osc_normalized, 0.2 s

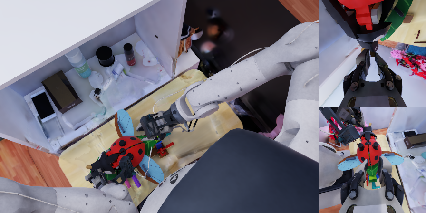R 312 -12 248, 15 85 -50, 98 -17 0, 27. L 295 205 200, 58 20 -79, -82 18 -55, 12. Camera 131 39 1150, 25 -17 -95, -57 -82 0

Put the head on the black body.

[0.000, 0.000, 0.000, 0.000, 0.000, 0.000, 0.56, 0.000, 0.001, -0.030, -0.004, -0.001, 0.005, 1.00]
